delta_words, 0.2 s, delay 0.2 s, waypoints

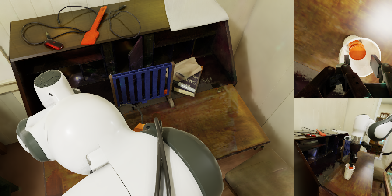R -250 778 376, 0 100 0, -68 0 -73, 38. Camera 908, 0 81 59, 100 0 0

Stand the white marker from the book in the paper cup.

R right 57 up 31 away 22 tipaway 0 open 49
